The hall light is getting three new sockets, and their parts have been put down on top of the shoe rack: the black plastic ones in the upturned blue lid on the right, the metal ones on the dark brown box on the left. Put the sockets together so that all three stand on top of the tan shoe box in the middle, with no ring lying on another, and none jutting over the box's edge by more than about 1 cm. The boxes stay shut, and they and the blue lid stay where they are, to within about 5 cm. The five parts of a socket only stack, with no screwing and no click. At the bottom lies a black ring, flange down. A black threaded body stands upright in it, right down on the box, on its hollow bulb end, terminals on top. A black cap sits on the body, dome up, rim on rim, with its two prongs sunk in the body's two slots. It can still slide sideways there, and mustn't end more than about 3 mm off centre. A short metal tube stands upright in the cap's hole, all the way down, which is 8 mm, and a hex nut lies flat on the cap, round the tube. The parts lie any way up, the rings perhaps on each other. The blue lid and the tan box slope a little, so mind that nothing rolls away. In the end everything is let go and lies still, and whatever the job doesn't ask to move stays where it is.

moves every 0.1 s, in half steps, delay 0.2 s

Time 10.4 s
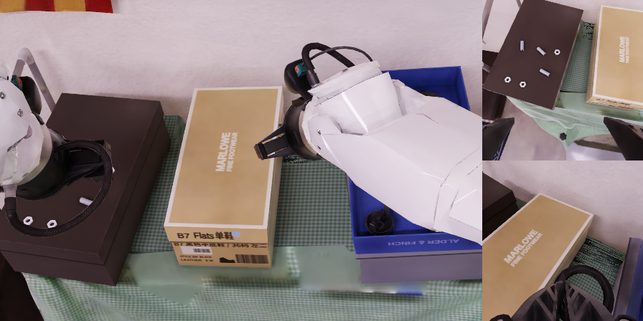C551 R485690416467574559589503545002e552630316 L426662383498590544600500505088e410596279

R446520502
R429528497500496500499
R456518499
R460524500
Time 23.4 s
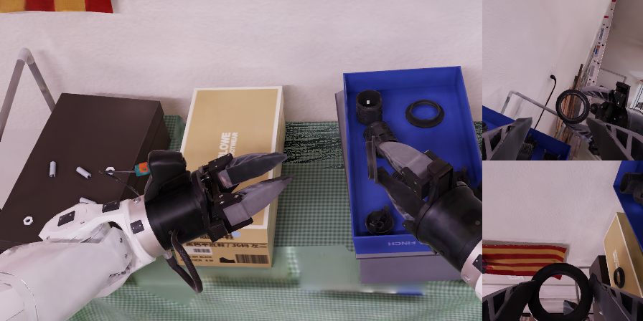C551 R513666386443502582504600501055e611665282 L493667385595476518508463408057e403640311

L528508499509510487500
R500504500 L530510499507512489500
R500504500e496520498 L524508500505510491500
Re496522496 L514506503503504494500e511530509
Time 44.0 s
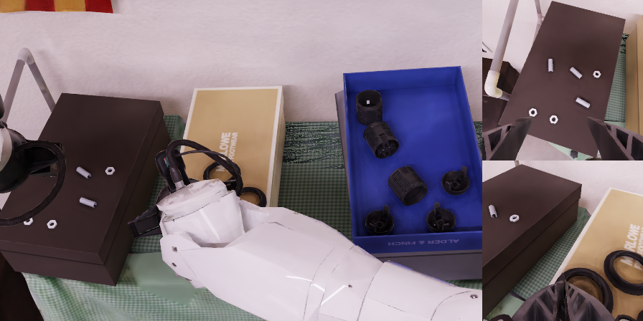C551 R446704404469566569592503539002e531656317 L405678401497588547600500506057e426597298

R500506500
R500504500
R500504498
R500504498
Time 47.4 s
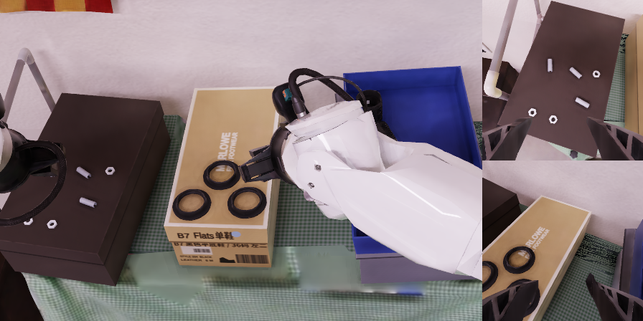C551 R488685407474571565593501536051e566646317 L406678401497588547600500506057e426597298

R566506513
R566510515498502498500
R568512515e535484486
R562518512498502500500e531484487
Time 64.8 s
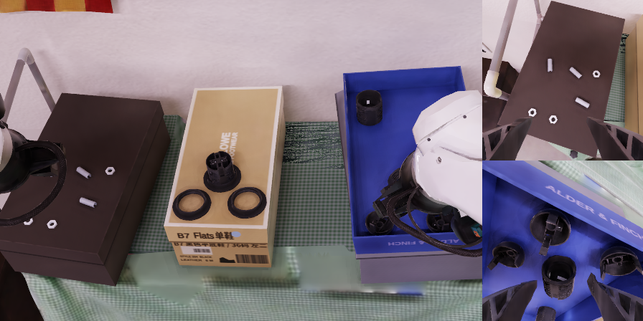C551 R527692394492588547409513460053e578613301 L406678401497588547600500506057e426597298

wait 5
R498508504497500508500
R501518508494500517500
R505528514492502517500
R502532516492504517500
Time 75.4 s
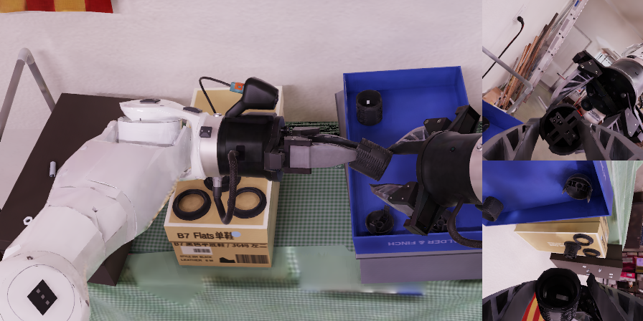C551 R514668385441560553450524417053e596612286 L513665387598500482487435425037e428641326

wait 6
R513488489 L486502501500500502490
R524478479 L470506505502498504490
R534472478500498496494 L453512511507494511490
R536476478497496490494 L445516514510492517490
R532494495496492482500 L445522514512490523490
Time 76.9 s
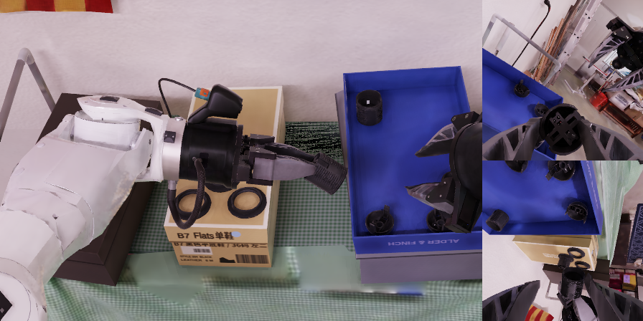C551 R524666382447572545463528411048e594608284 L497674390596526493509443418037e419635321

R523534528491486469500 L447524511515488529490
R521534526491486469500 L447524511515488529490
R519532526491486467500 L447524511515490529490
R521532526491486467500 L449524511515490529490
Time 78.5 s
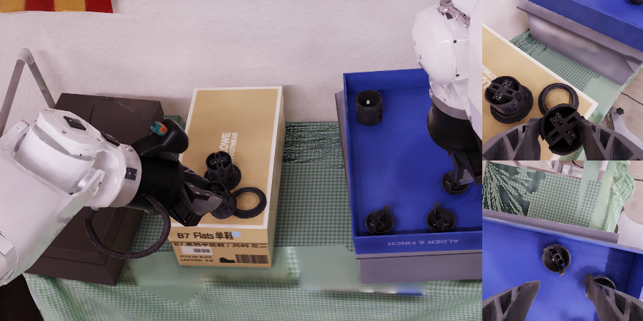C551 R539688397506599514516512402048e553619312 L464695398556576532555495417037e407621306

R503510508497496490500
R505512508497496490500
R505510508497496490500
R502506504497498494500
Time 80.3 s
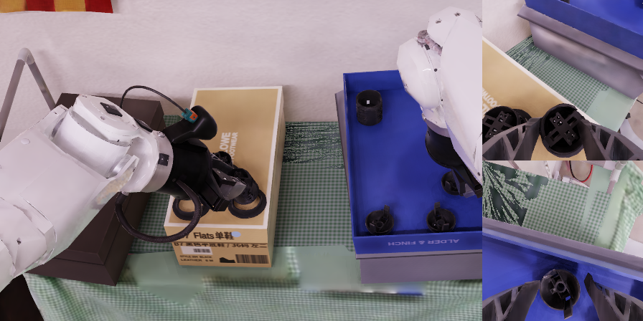C551 R542701400513598512522509403048e549629316 L472697405555577533555496417037e414622312

R500500500500498500488 L498510496
R500500500500498500491 L495506494
R500500500500500500491 L495504494493500509490
R500500500500500500490 L498506496488500517490
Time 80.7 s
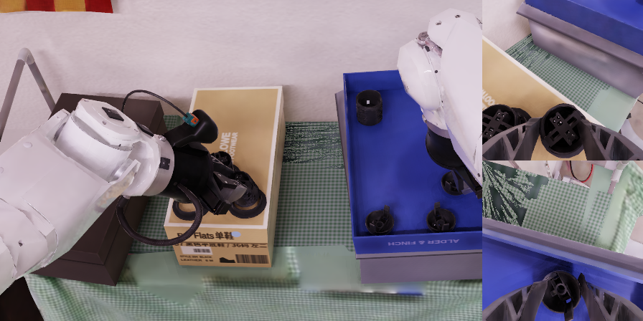C551 R542701401513598512523509403035e549630316 L471699404555576533555496417037e415622313

R500496502 L504502502490502519490
R500492502e488496499 L506502501490504519490
R498482502e488492497 L504504502488502517490
R504472504 L506506501488502517490
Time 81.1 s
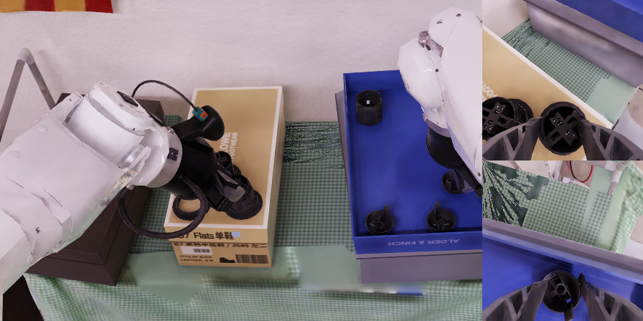C551 R541701400512599511522508403035e549629316 L471699404545585526555496417037e420620315

R502476504 L504506500493502511490
R500480502 L504504500495502507490
R498482500 L500506498495500507490
R496480502 L502506500497500506490
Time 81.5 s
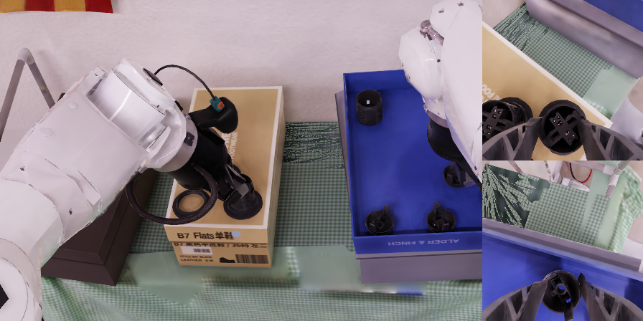C551 R542697401513598511522508403035e547629316 L471700404538590520555496417037e426619318

R496482502 L502506498497500506490
R496490502 L502508498
L506510497
R496502498 L506510499
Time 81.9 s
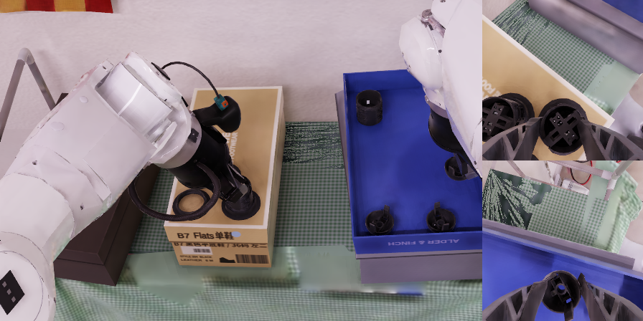C551 R542694401514598512522509403035e547629316 L471700404535592519555497417037e428619319

L508510501
L508506501
L506502501
L504504500
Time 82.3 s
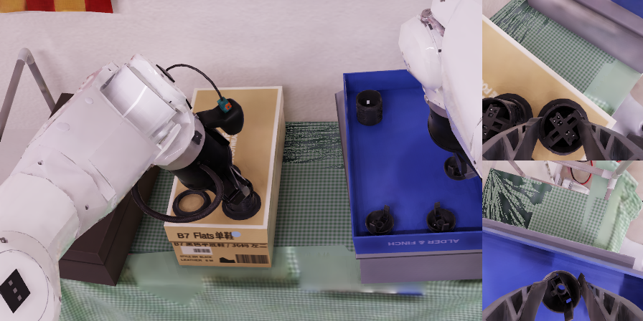C551 R542694401513598512522509403035e547629316 L471702404534592519556497417037e429620319

L504504500
L504502498
L504502498
L504502498
L504502498
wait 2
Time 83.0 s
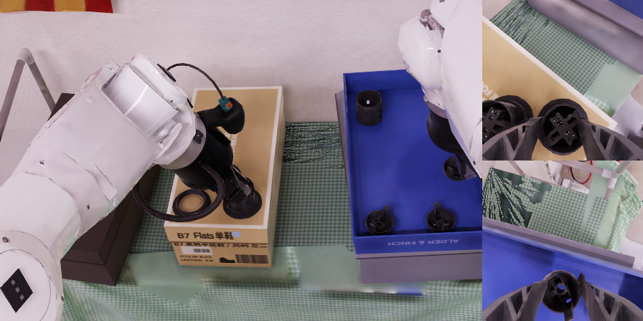C551 R542694401513598512523508403035e547628316 L471702405534592519556497417037e429620320

hold
R494494497505502510490 L502502500498500500518
R487488493508504517490 L500502500498500500518
R487478487511504525490 L498500500500500500511
R480478486513504533490 L496496502
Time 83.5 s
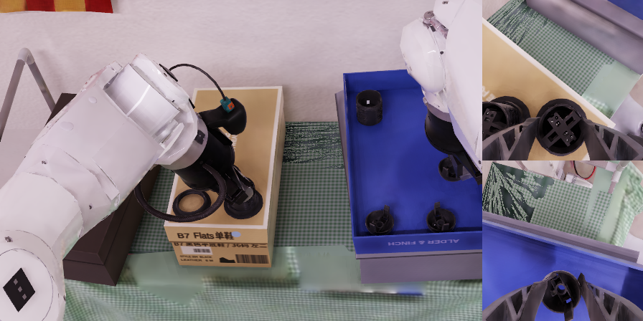C551 R540693401507599515521513403035e551623313 L472703404534592518555495417051e430620320

R480476482514506535490 L498496502
R480476482514506535490 L498496504
R478476482514504535490 L496488500
R480476482513504533490 L494478497
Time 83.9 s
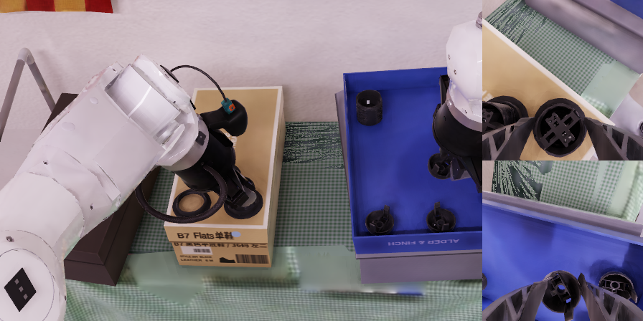C551 R535688398483595526513528405035e563613306 L472702404534592518555496417052e430620320

R478476482513504533490 L491464495500500498500
R478476482514504535490 L489456493498500496500
R478478482514504535490 L499458490493500487500
R478478484512504535490 L509462491492498479500
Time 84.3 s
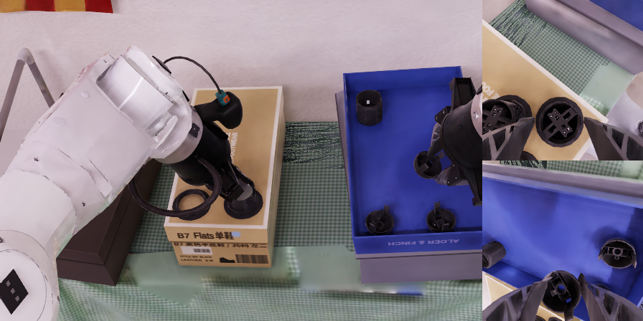C551 R529683396462585537501540409035e575609299 L471696403536592517555494416052e429619318

R478478484512504535490 L517472490489498473500
R480478484514504535490 L525478487485498467500
R478478482514504535490 L525484489484498465500
R478478484514506535490 L525486489485498467500
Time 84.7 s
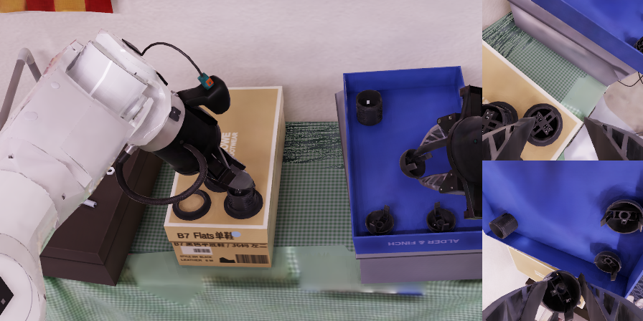C551 R524678393443568546488548413035e587610293 L475689400553584510552476418052e426620318

R478478484514504535490 L525486487485498467500
R478480482514504535490 L527486487483498468500
R478482482512504535490 L525486487483498468500
R478484482512504535490 L527486487485498467500
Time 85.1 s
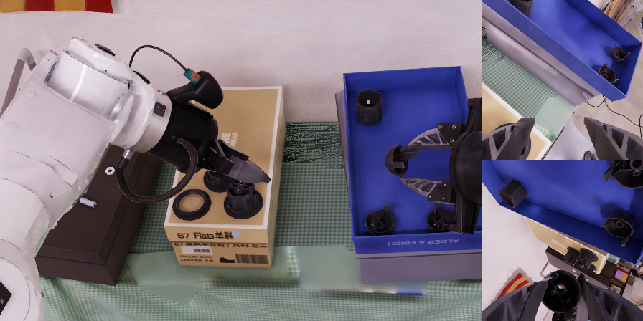C551 R520672390430545555471553420035e595615289 L481685397572569501545455422052e424625320

R480484484514504535490 L525486485485498467500
R478486482511504533490 L525484485483498468500
R482488486509504527490 L525484487483498468500
R485490488508502523490 L527486487485500467500
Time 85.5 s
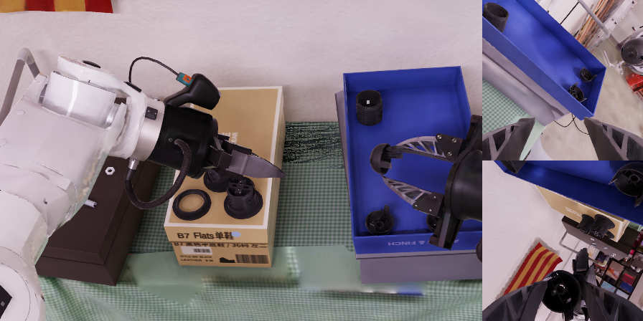C551 R515667387423520561455552427035e600621288 L487680395587550495532437429052e423631322

R493498495503502514490 L525486485483500468500
R500506498 L525486485483498468500
L525486487484498465500e482542500
L527486485485500467500e484544502
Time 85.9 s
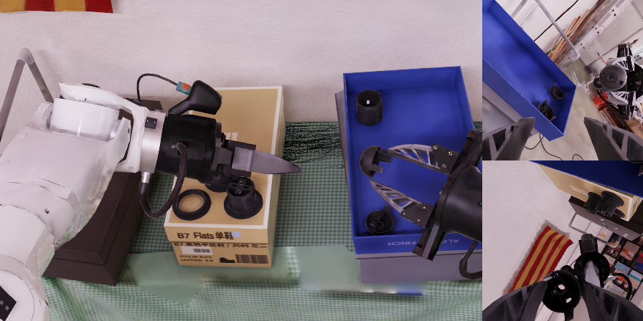C551 R513666386422510562449549429035e602624288 L493675392596527492516424437052e421638323

L525486485483498468500
L525486485483498470500
L513496491488500481500
L511498493492500485500
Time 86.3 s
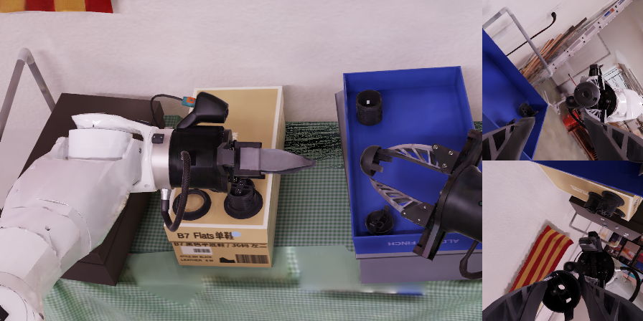C551 R513666386422510562449549429035e602624288 L498671389600502491497416446052e419644323

L513492493492500481500
L515494490490500483500
L513496493493500487500
L511494493495500486500e492530497
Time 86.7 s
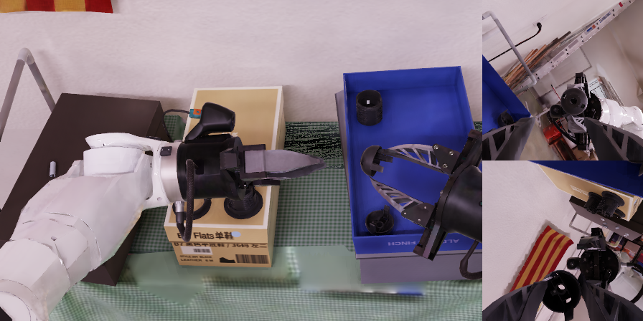C551 R513666386422510562449549429035e602624288 L501670388599490491487414451052e418648323

L511496493493500487500e492532497
L508496495490500485500
L504500496495500492500
L504502496
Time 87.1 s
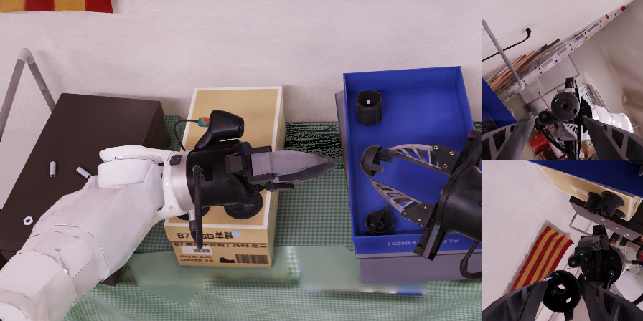C551 R513666386423510562449549429035e602624288 L503668387598480492479414454052e417652323

L502500500
hold
hold
hold
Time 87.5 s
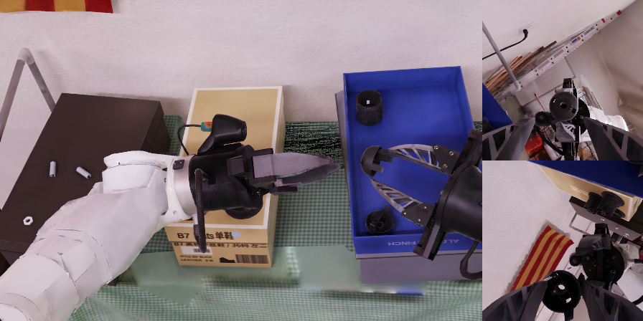C551 R513666386423510562449549429035e602624288 L503668387598479492478413455052e417653323

hold
L512498497498500498500
L524496496
L533496493
L533494493500502498500
L527494493
L524496498
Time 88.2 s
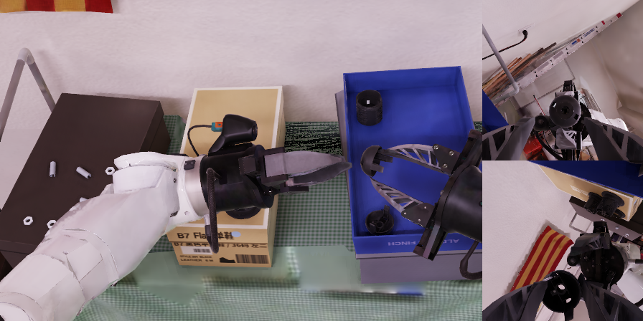C551 R513666386423510562449549429035e602624288 L508667386597478493477413456052e418653323

L520496498e500512500
L518496496e498512500
L512496499
L506500499
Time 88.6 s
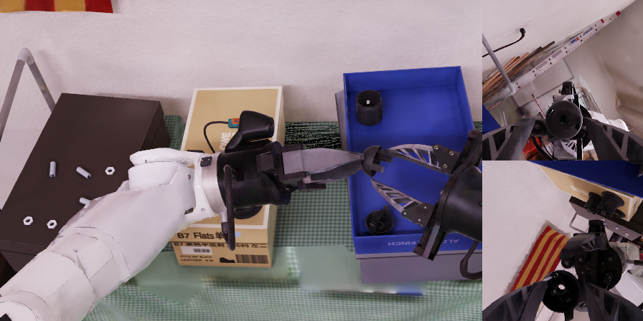C551 R513666386423510562449549429035e602624288 L513666385597478492476413456052e419654324

L510500499
L514498499
L510498499500500498472
L504500498500500498472
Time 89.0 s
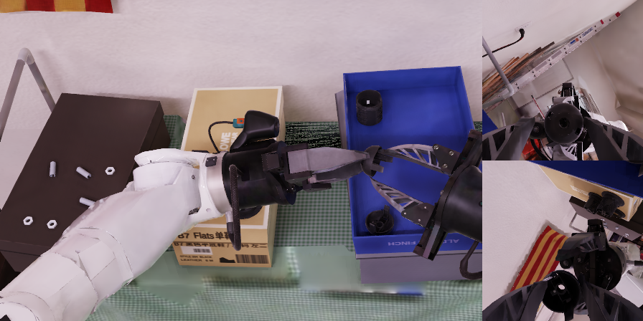C551 R513666386423510562449549429035e602624288 L514666385597478492477413456052e419654324

L502502498500500500484
L502500500500500500490
L502500498500500500490
L502500498500500502490
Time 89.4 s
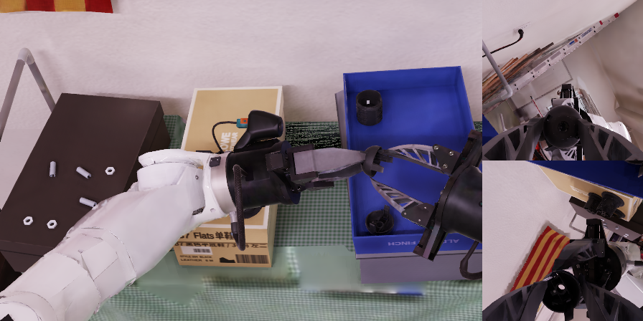C551 R513666386423510562449549429035e602624288 L515665385597477493476413456035e420655324

L502500500
L502502500
hold
L500500500
R498500500502498500514
R498500500502498500514
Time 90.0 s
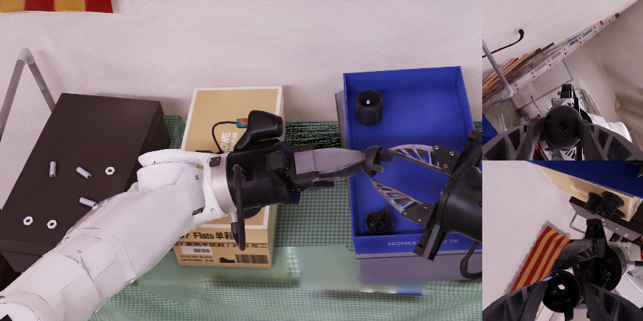C551 R513666386423510563449549429035e602624288 L515665385597477493476413456035e420654324

R500500500500500500510
hold
hold
hold
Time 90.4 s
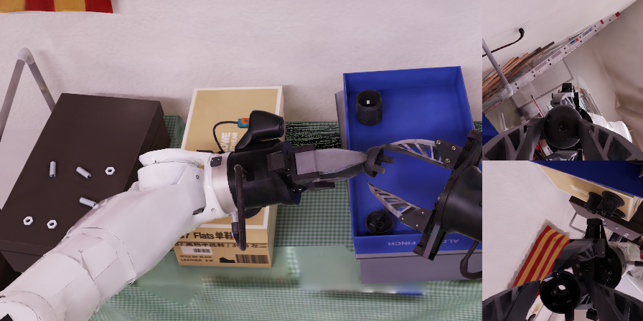C551 R513666386422510562449549429048e602624288 L515666385597477492476413456035e420654324

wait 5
R513498489 L484506502
R528498477 L468510505502500504490
R539488470 L451518513507496513490
R541476468 L444520518510494521490
R528460479 L440518524515492525490
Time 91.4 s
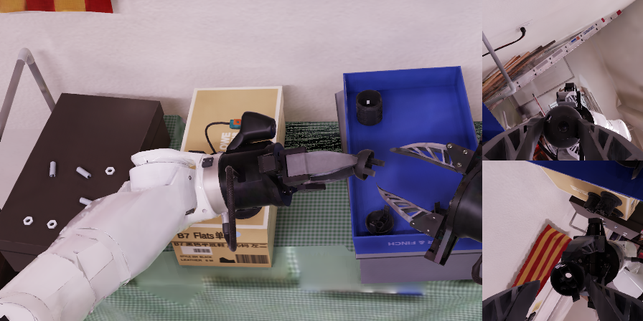C551 R517665382422510562450549429048e605624283 L510668386598482492481413454035e418653323

R517456488 L440518526517492528490
R505472493 L440518526517492530490
R502490498 L442518526517492530490
L442520526517492530490
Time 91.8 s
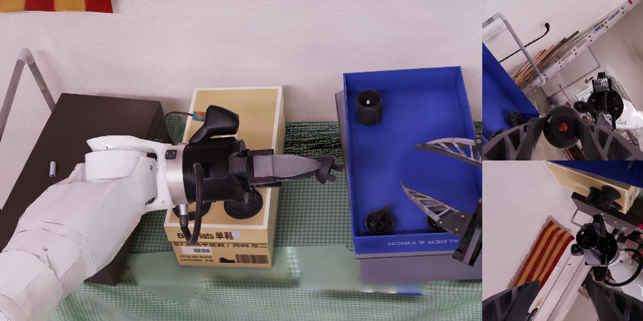C551 R522657379422509562449550430048e609624276 L498673390600504496501417444035e414649321

L442520526517492530490
L442520526517492530490
L442520526517494530490
L442518526517494530490
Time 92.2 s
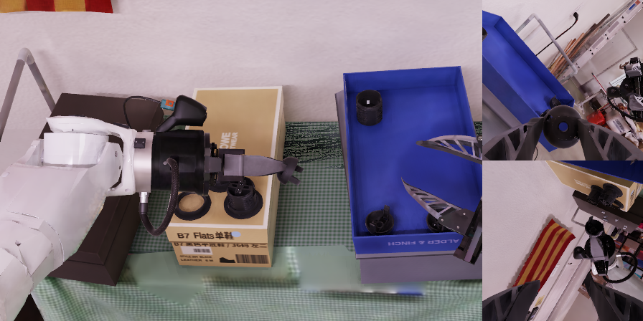C551 R522657379422509562449550429048e609624276 L487679395596527503522427436035e411644319

L444518526517492530490
L444518526517492532490
L444518524517494530490
L444518524519494530490
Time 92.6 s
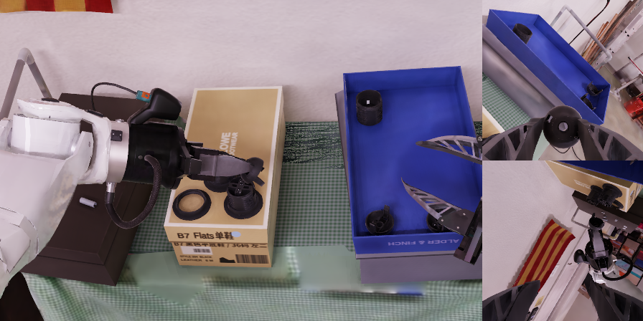C551 R522658379422509562449549429048e609624276 L475684400587548512542443429035e409639316

L448520521517494528490
L469508511510496517490
L475508509507498513490
L473512511508498515490
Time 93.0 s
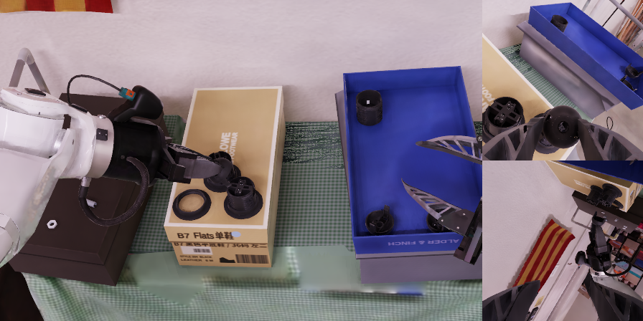C551 R521658379422509562449549429048e609624276 L465688405576562521554460426035e408636314

L473510511508496515490
L479506508507498511490
L488504505505500508490
L488506505503498506490
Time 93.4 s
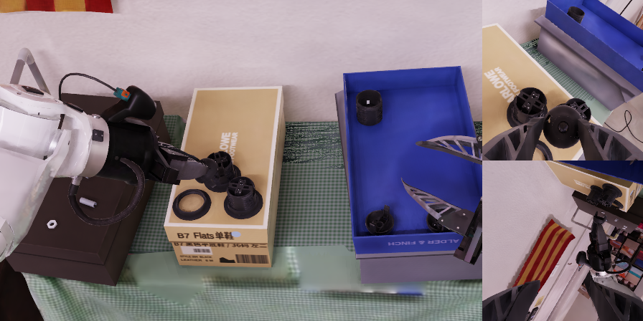C551 R521658379422509562449549429048e609624276 L460690407569568526559469425035e407634313

L488504505505498508490
L488506503505500508490
L488504503505500506490
L486506505503498508490
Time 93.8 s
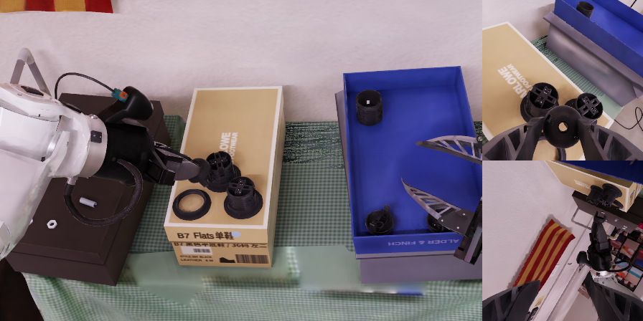C551 R521658379422509562449549429048e609624276 L458691408565571529561474425035e406634312

L490504503503498506490
hold
hold
hold
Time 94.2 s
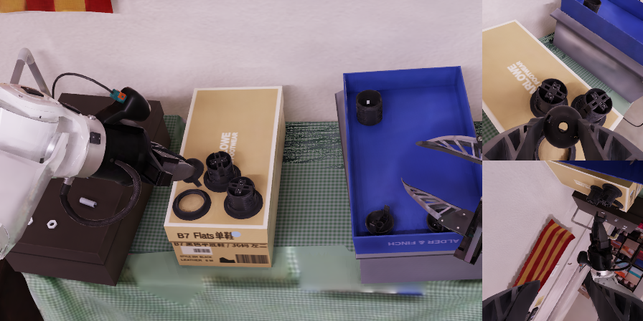C551 R521658379422509562449549429048e609624276 L456692408562572530563478425035e406633312

hold
L509500511
L518500522
L532502533
L536504535
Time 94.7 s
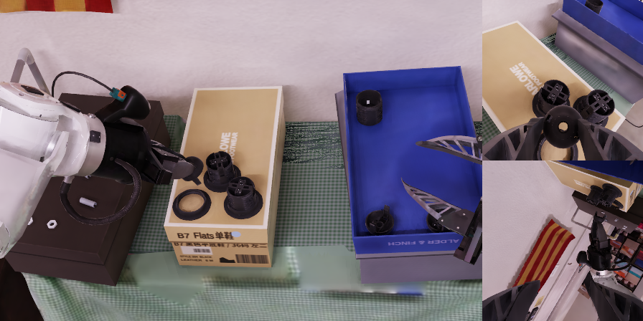C551 R521658379422509562449549429048e609624276 L456692411562572531563478426035e408633314

L527506523500502498490
L522508516
L518510516
L517508512
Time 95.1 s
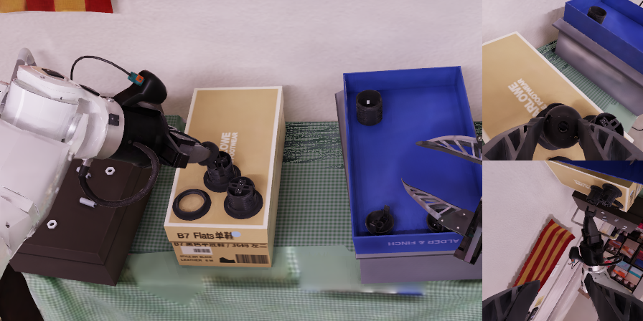C551 R521658379422509562449549429048e609624276 L461692416562572531563478425035e414635319

L511510505
L506510501
L504510500
L504510500
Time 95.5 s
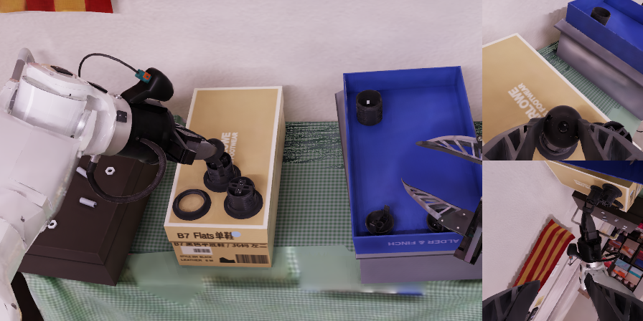C551 R521658379422509562449549429048e609624276 L462694418562572531562478425035e417636320

L502508498
L500504498
L498502498498500504490
L498502498499502508490
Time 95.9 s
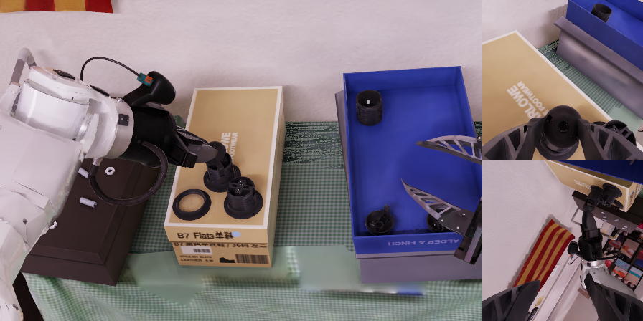C551 R521658379422509562449549429048e609624276 L463695418562572531562478425035e417637321

L502502500497502514490
L504500500496502521490
L506498501494502525490
L508496501495502527490
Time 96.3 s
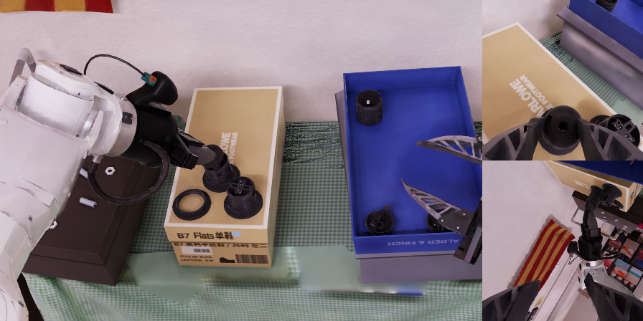C551 R521658379422509562449549429048e609624276 L462696417555579529564483425035e420635322

L510498501495504527490
L510498501495504527490
L508500503496502522490
L510502501498502516490
